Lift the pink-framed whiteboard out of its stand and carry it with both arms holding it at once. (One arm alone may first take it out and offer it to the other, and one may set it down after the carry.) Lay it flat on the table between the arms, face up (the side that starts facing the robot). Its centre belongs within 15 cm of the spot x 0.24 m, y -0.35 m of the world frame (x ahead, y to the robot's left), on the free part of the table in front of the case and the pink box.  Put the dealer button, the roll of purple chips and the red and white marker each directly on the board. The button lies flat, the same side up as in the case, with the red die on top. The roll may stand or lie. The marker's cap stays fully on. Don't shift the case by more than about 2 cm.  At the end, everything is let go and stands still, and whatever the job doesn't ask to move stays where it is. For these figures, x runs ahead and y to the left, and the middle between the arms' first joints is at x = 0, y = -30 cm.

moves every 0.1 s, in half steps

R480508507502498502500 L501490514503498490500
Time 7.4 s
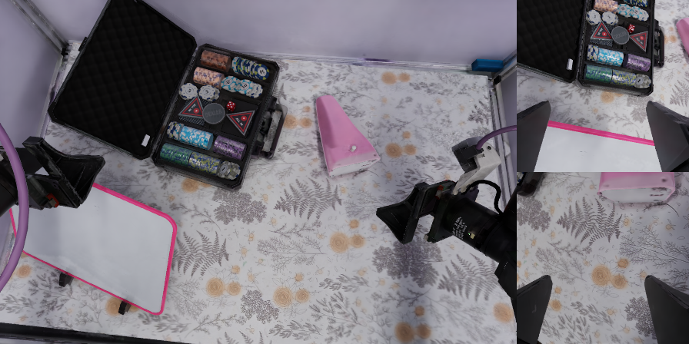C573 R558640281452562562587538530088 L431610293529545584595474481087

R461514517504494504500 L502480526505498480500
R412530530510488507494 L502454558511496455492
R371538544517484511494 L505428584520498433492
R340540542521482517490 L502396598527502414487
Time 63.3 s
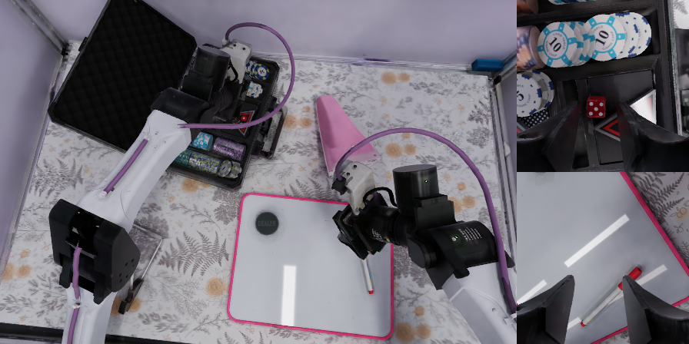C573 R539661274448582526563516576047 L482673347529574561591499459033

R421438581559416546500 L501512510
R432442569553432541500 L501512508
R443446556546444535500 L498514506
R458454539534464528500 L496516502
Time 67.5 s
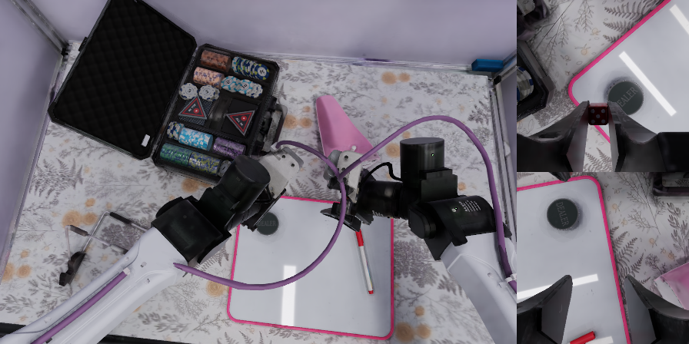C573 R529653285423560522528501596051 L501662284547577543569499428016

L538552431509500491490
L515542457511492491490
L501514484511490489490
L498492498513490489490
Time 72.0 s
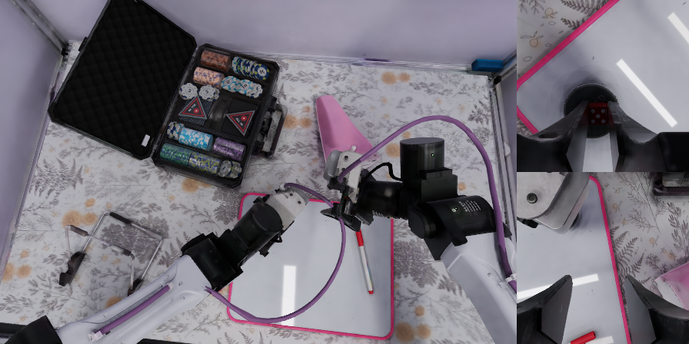C573 R529653285423560522528501596051 L506680278549573548570499429016

L498500500502502500524
L498500500502502500522
hold
hold
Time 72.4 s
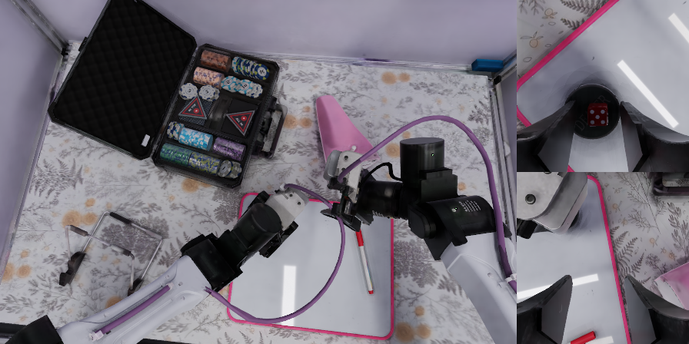C573 R529653285423560522528501596051 L506680278549573548570500429039

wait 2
L500488500
L500478500
L498448500
L498418500
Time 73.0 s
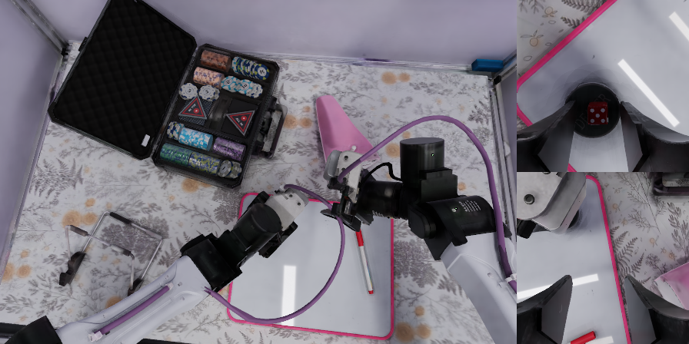C573 R529653285423560522528501596051 L505680277548574547570500428039

L482378501500496500500
L474344508502492496500
R481502515 L431346510504478496500
R464504530 L390366509502468498500
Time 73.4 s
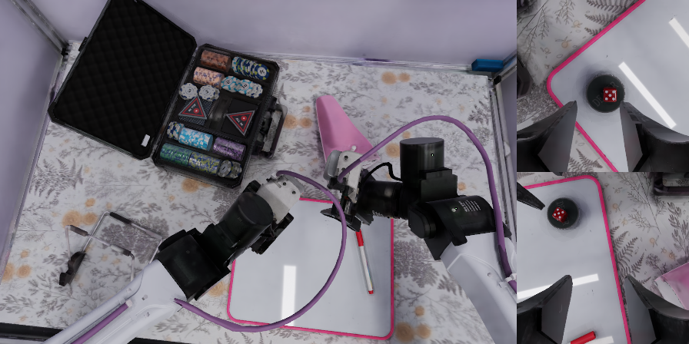C573 R528653285423560521528502596051 L500661279548571551573500431039

R422506569 L382408502496464502500
R385500606 L394440499494466504500
R358492631508502501495 L431478492492476505500
R350492636508504501495 L463498488492486505500
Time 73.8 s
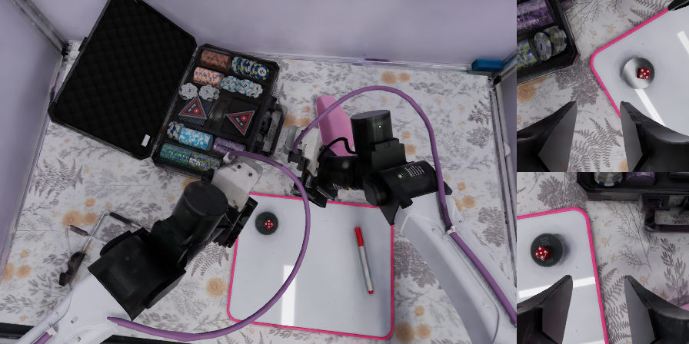C573 R512657298423561518525504597048 L486650281541571557581500441039

R358494627506508502493 L483504489492490503500
R365496617506508502500 L487500491494492502500
R391502583502508502500 L492496495496492500500
R415508554498508500500 L492494497498492500500
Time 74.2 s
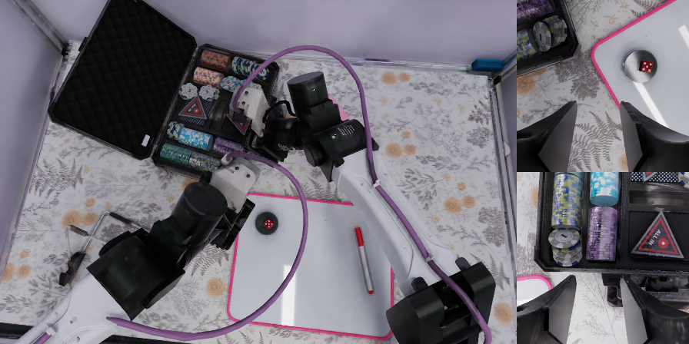C573 R491659316422560520525500597043 L485651280539573556582500443039

R449510523496508498500 L494492498500494500500
R467504514496508498500 L498490500
R480496507500506500500 L500488500
R487490509 L502488502
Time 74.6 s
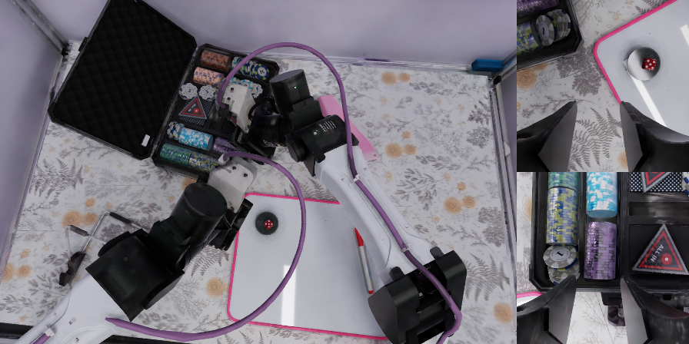C573 R486661317424561520528502596043 L484652280537574556583500445039

R490488507 L504490502
R488488507 L506492502
R488488507 L506494502
R488488507 L506494502
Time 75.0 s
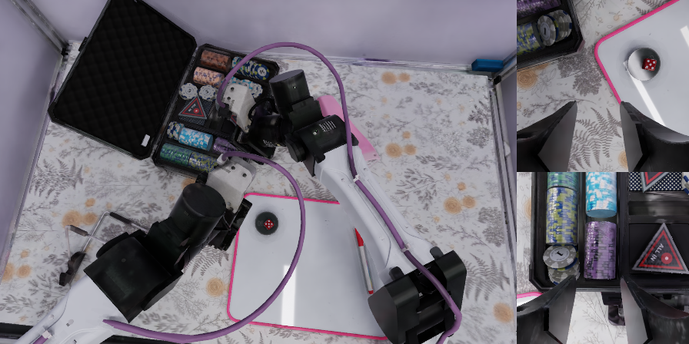C573 R487661317424561521528503596043 L483651280537574557584500445039

R488488507 L506494502
R490488507 L506494502
R494492506 L506494502
R498498504 L504498502
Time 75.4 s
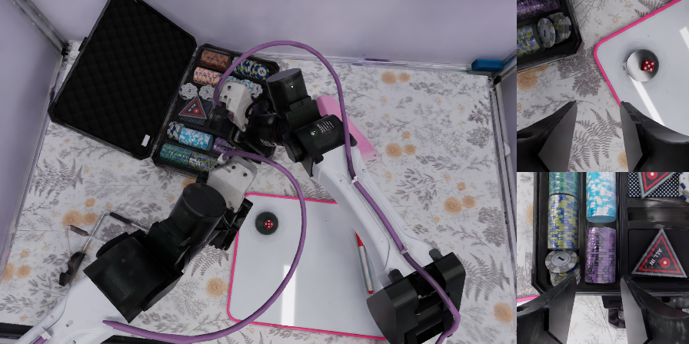C573 R485660318424561522529502596043 L484650280538573557583500445039

R500500504
hold
hold
hold
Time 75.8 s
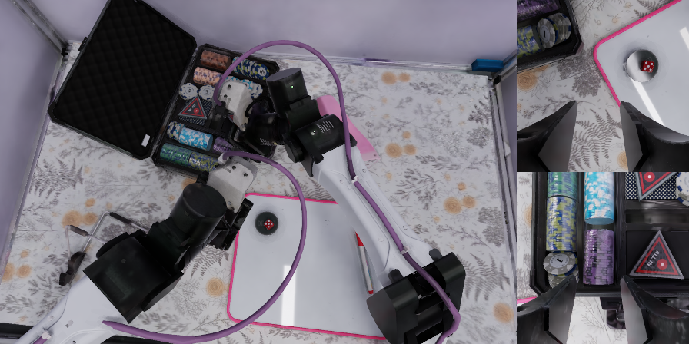C573 R485659318423560522529501596043 L484650280538573557583500445039

hold
hold
R502504500
R502504500
R502504498
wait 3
R490514503
R478526505498502498500
R464544508
R451554511500504500500
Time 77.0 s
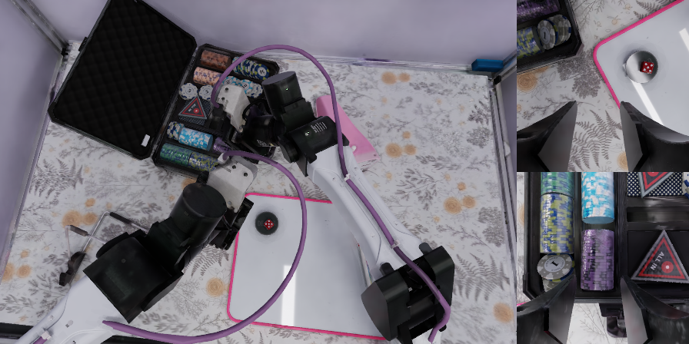C573 R483666319424562522529503596043 L484650280538573557583500445039

R456542509
R471524510504502504500
R485508511506502504500
R495508510504504504500
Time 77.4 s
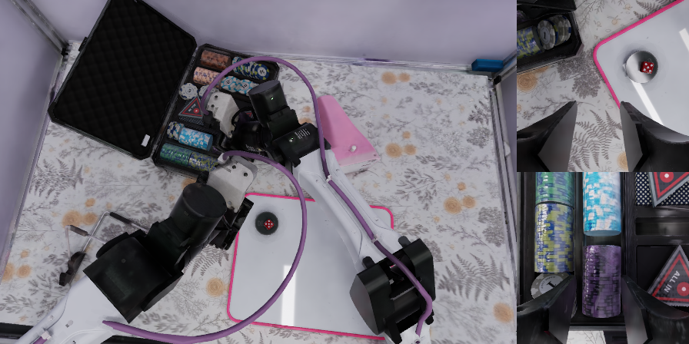C573 R478671319424561522529502596043 L484650280538573557583500445039

R498516506
R500522502
R500518502
R500518502
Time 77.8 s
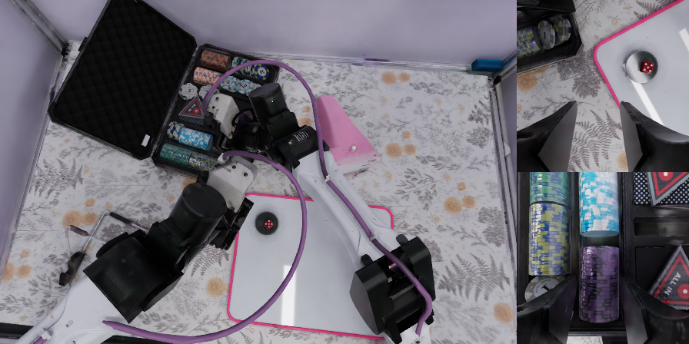C573 R478673320424560523530501595043 L484650280538573557583500445039

R500518502
R502518500
R502514500
R502512500
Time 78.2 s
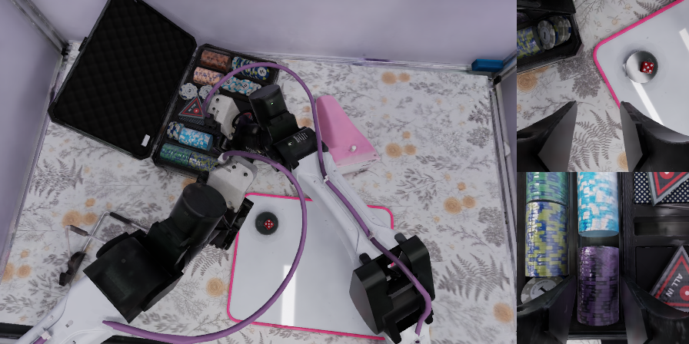C573 R478674320424560523530501595043 L484650280538573557583500445039

R502510500
R502508500
R502508498
R502508498
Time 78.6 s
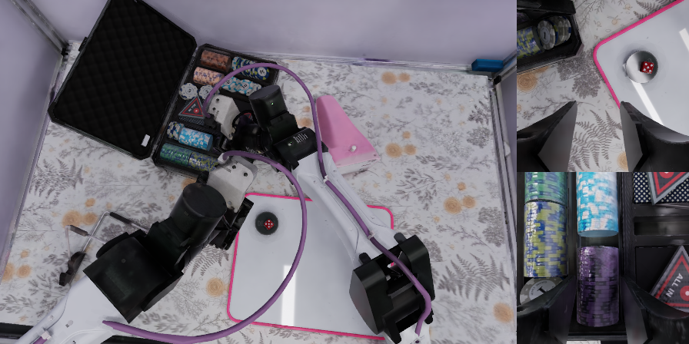C573 R478674320424560524531501595043 L484650280538573557583500445039

R502506498
R502506498
R502506496
R502506496
R502506496
R502506496
R502506496
R502508496
R502510496
R502510498
R502510498
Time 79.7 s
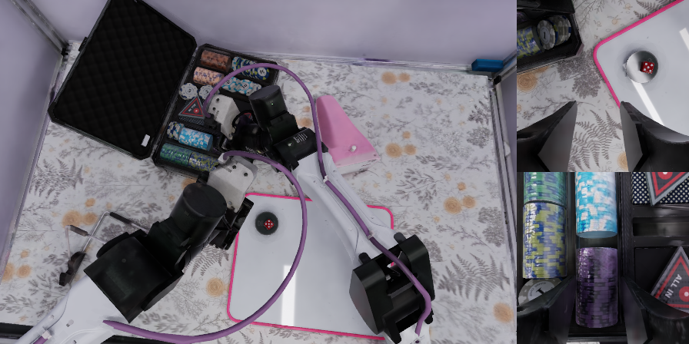C573 R478674320423560524531501595043 L484650280538573557583500445039

R502510496498500498460
R502510496498500498460
R502510496498500498462
R502510496498500498462
R502510496498498498462
R502510496
R502510496
R502510496
R502510496
R502510496
R502510496
R502508496
R502508496
R502508496
R502508496
R502508496
R502508496
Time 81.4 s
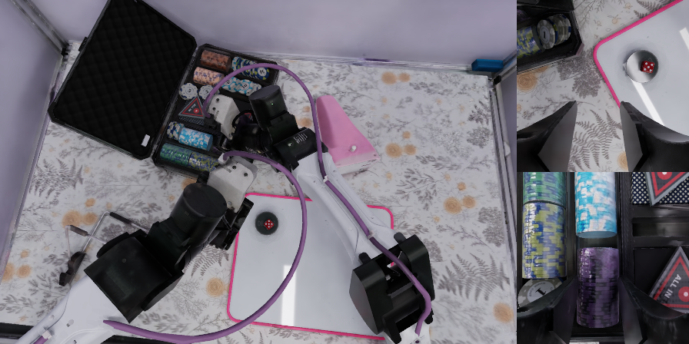C573 R478674320423560524531500595039 L484650280538573557583500445039

R502508498
R502508498
R502508498
R502506498
R502506498
R502506500
R502506500
R500506500
R500504500
R500504500
R500504500
R500504500
R500504500
R500496500
R500488500
R500464500
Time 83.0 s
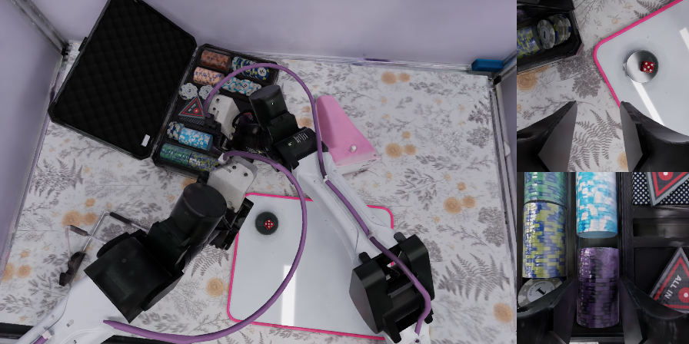C573 R478674320423560524530501595039 L484650280538573557583500445039

R500438498
R500408498
R500378498
R496366500506502504490
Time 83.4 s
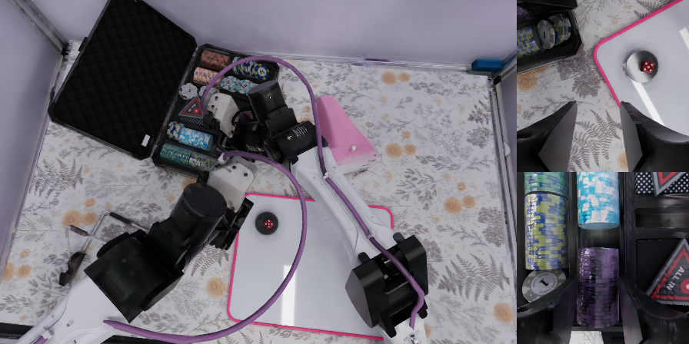C573 R480674319427566520530504595039 L484650280538573557583500445039

R490354501509502509490
R486360503513500513490
R486370505515500515490
R487384511517502515490
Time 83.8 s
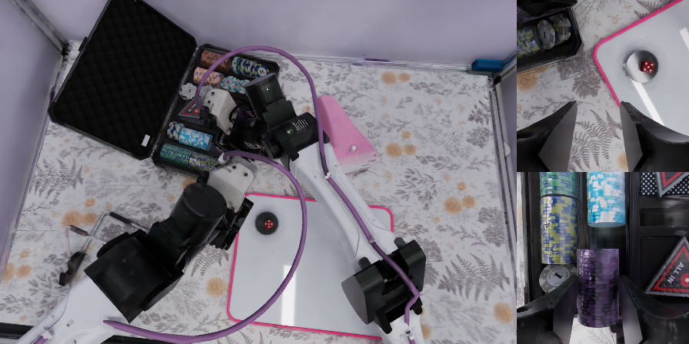C573 R480669317428568517530507595039 L484650280538573557583500445039

R487390515519502517490
R487390517519502517490
R487390519519502517490
R487392519519502517490
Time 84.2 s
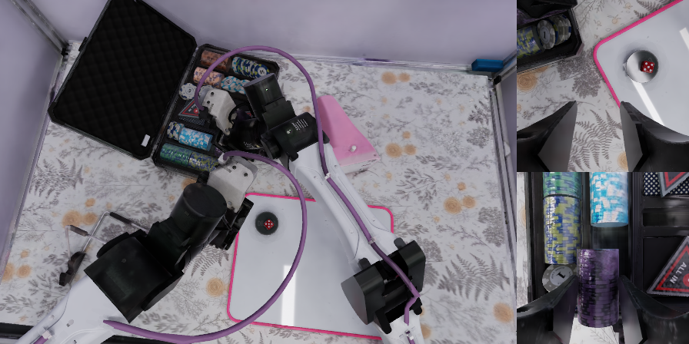C573 R480669317429568517530508595039 L484650280538573557583500445039

R485396517519502517490
R485408517521500515490
R487420515519500513490
R489432515519498511490
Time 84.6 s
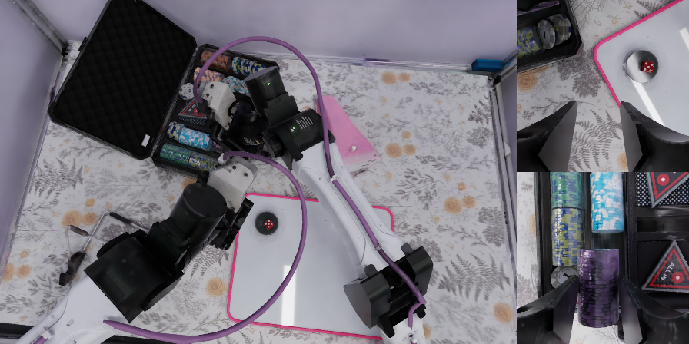C573 R479662317427566520531507595039 L484650280538573557583500445039

R491452515515498509490
R493480510508498505490
R494504506
R498516502
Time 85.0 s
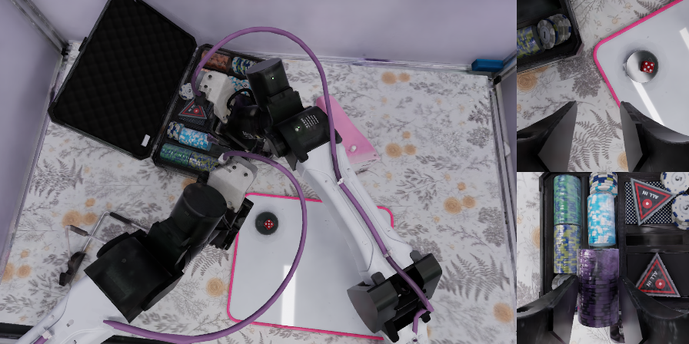C573 R478654319424560524530501595039 L484650280538573557583500445039

R500518500
R500518500
R500518500
R500518500
R500518502
R500518500
R500516500
R500518500
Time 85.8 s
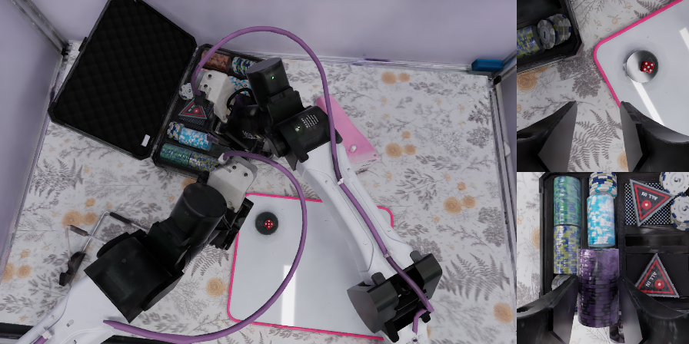C573 R478654319424560524530501595039 L484650280538573557583500445039

R502518500
R502518500
R502514498
R500508498
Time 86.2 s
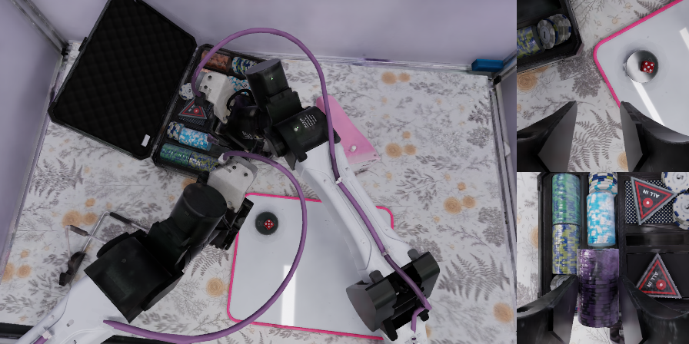C573 R478655319424561523530501595039 L484650280538573557583500445039

R500506498
R502506500
R502504500
hold
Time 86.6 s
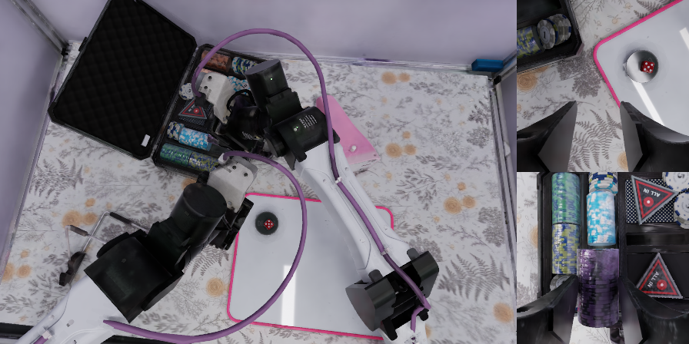C573 R478656319424561523530502595039 L484650280538573557583500445039

hold
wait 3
R514496493500502500490
R525492488500504500490
R552486475500510500490
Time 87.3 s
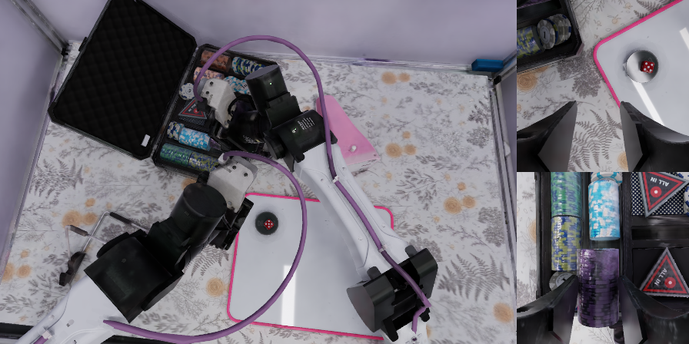C573 R479662317426564520531506595039 L484650280538573557583500445039

R576452469506514502490
R592412462516522507490
R594390464525530510490
R595404456525534510490
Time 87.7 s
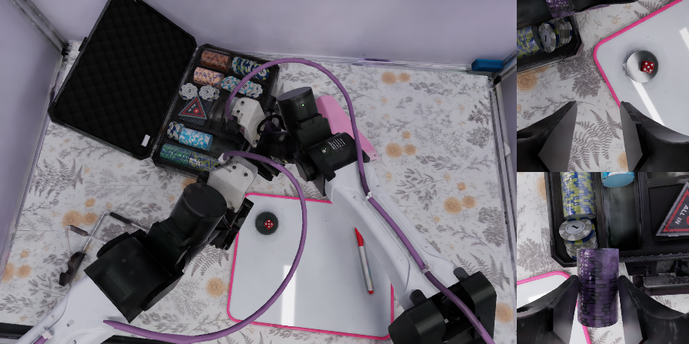C573 R494661307429566524538507592039 L484650280538573557583500445039

R593430450521538509490
R591456446516542507490
R592474442514544505490
R586482436512548505490
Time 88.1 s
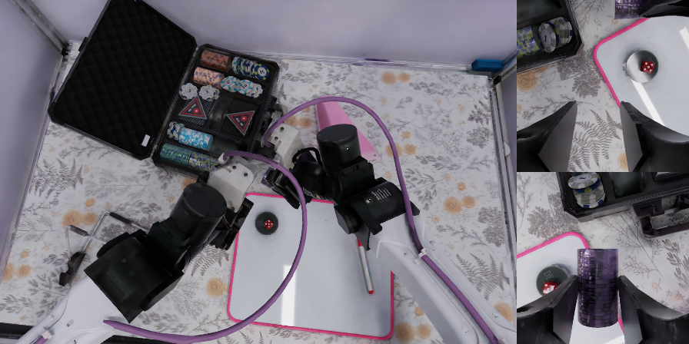C573 R508658294433565537552505585039 L484650280538573557583500445039

R580484433514548505490
R576484429514550505490
R574488429514550505490
R572498429514548505490
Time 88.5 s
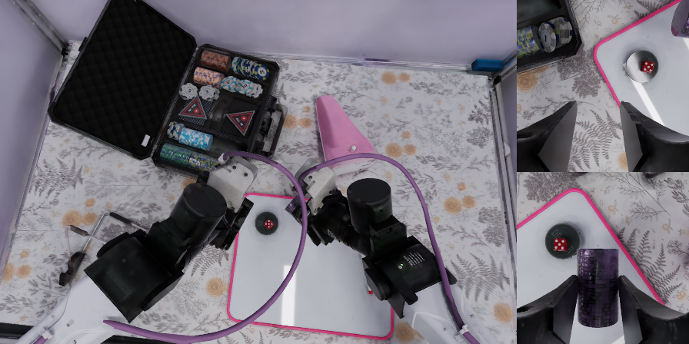C573 R518659281441564548565503576039 L484650280538573557583500445039

R570510429512544503490
R562530432510534503490
R556548434508526503490
R545556451508518503490
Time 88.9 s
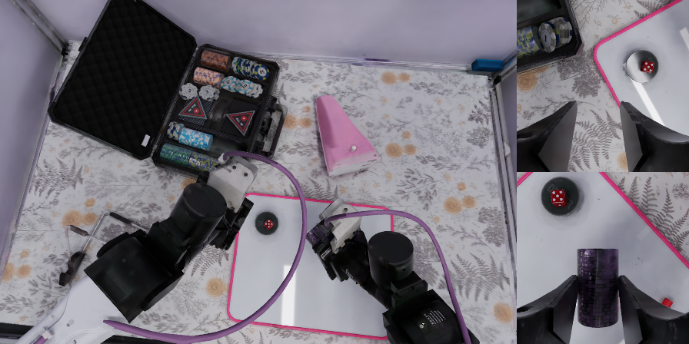C573 R529665266448564557575502566039 L484650280538573557583500445039

R538556463508514503490
R523544490510512503490
R512532507514512505490
R507520520514510505490
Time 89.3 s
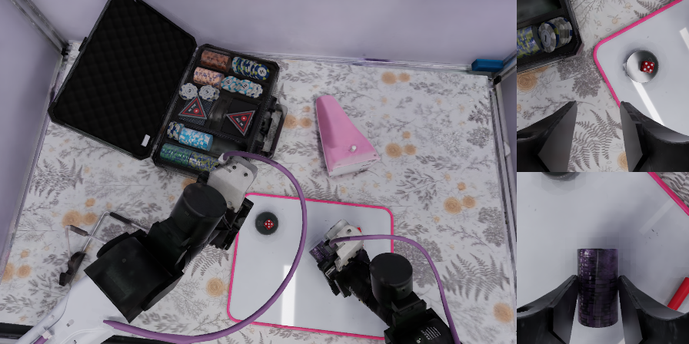C573 R531674261448564557576502566039 L484650280538573557583500445039

R507520522512510503490
R509520515508510503490
R509518511508510501490
R510514507506510502490
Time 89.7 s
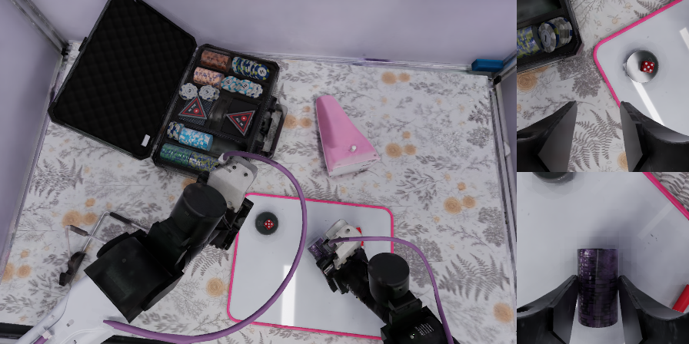C573 R531676262448562559576502565039 L484650280538573557583500445039

R508512507506510502490
R510510507506510502490
R510510505504510502490
R512510503502510500490
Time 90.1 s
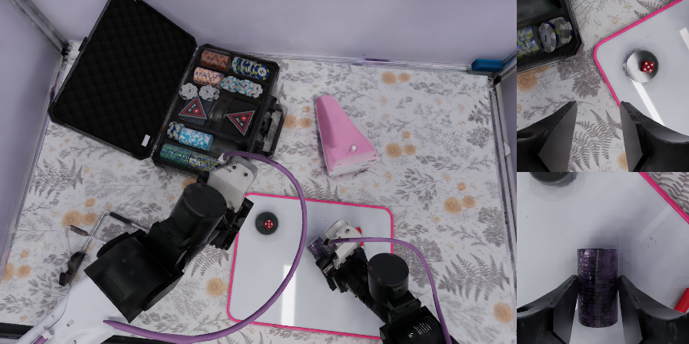C573 R531677263448561560576501565039 L484650280538573557583500445039

R512508503502510500490
R512508501502510500490
R512508501502510500490
R512508501502510500490
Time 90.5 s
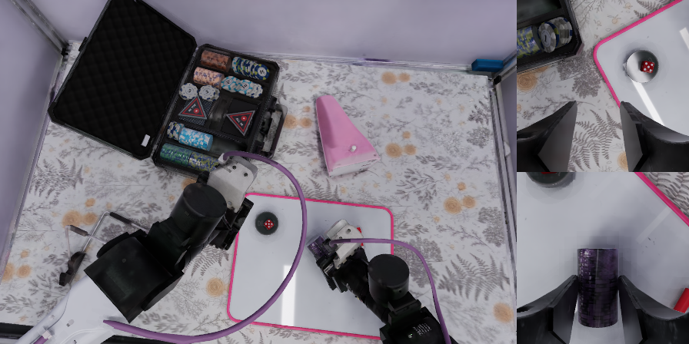C573 R531676263448560561577501564039 L484650280538573557583500445039

R510508499500508498490
R508508497
R508508495
R506508496
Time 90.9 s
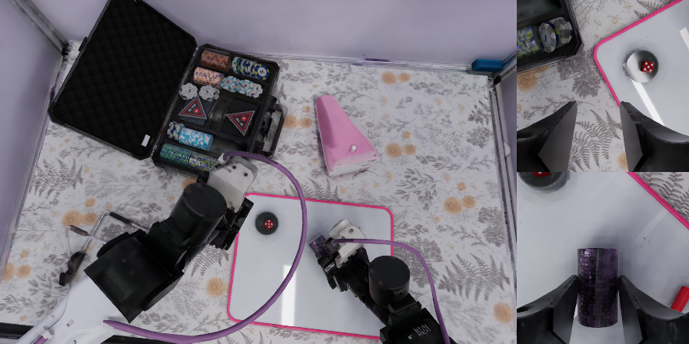C573 R532677264450559563579501562039 L484650280538573557583500445039

R504508494
R504508494
R504508494
R504508496
R504508494
R504508494
R504508494
R504508496
R504508496
R504508494
R502510494
R502512494
R504512496
R504512496
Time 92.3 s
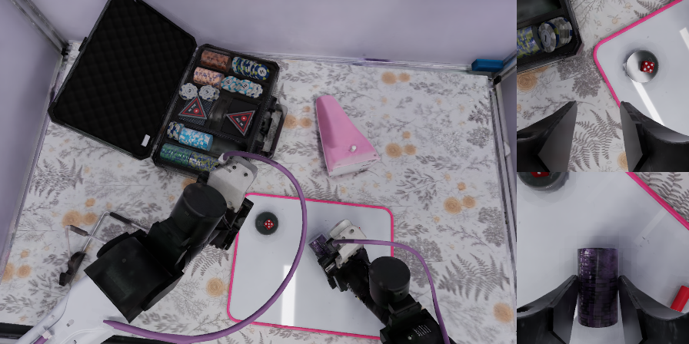C573 R532677264450559564579501562039 L484650280538573557583500445039

R504512496496500498524
R502514494496498498524
R502512496496498498523
R494502500
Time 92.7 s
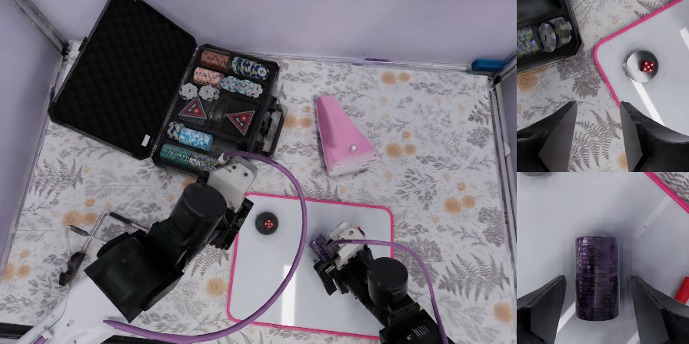C573 R533680262452562562579500561062 L484650280538573557583500445039

R492492507
R490488507504496504500
R490488507504498504500
R490476507504498504500
R492464507
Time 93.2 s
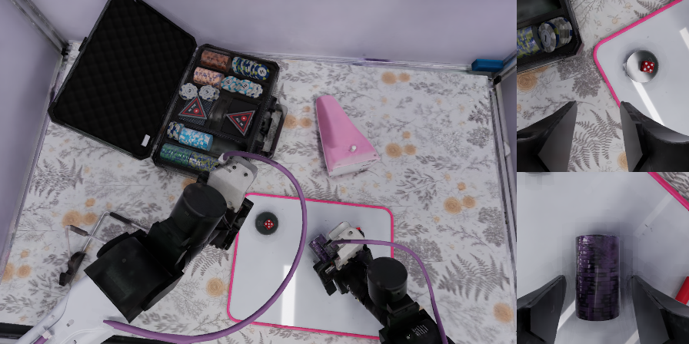C573 R533680262452562562579500561062 L484650280538573557583500445039

R501422508
R507380508504498504500
R543352507504498504500
R578354499
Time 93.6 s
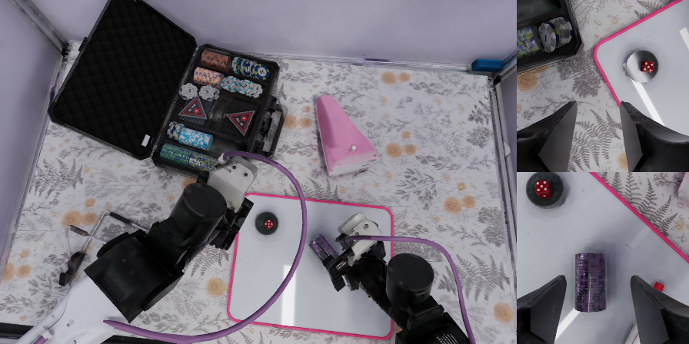C573 R536661266451556567580499560062 L484650280538573557583500445039

R589404482492498497500
R572448469484492495500
R532488462482488497500
R504504468484486499500
